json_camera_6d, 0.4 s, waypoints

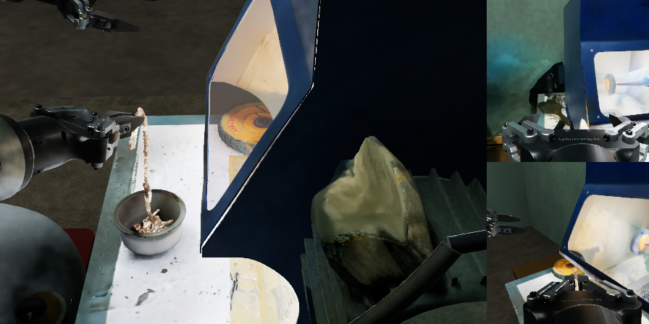R -119 -47 667, 48 -22 85, 86 30 -40, 6. L -130 -206 838, 96 26 6, -11 60 -80, 103. Camera 546, 0 -81 -59
{"right": {"position": [-0.119, -0.047, 0.667], "rotation": [0.168, -0.927, -0.336, 0.863, 0.302, -0.404], "gripper": 0.006}, "left": {"position": [-0.130, -0.206, 0.838], "rotation": [0.241, -0.761, -0.603, -0.111, 0.596, -0.796], "gripper": 0.103}}

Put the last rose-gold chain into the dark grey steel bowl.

{"right": {"position": [-0.118, -0.004, 0.700], "rotation": [0.245, -0.953, -0.179, 0.863, 0.298, -0.407], "gripper": 0.000}, "left": {"position": [-0.130, -0.206, 0.838], "rotation": [0.241, -0.761, -0.603, -0.111, 0.596, -0.796], "gripper": 0.103}}
